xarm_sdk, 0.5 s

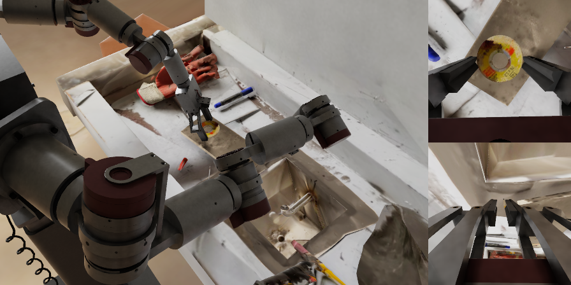R 579 -219 21, 11 39 -92, -99 9 -8, 15. L 465 -28 23, 24 -23 -94, -72 -70 -1, 76. Camera -30 -725 957, 39 52 -76, 80 -60 0
right.set_servo_cartesian([578.7, -218.9, 20.7, -174.8, 23.2, -93.2])
right.set_gripper_position(158)
left.set_servo_cartesian([465.3, -27.7, 23.2, -179.5, -19.4, -46.0])
left.set_gripper_position(778)

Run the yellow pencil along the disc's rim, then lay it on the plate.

right.set_servo_cartesian([577.3, -218.5, 18.9, -174.9, 23.2, -93.3])
right.set_gripper_position(148)
left.set_gripper_position(707)
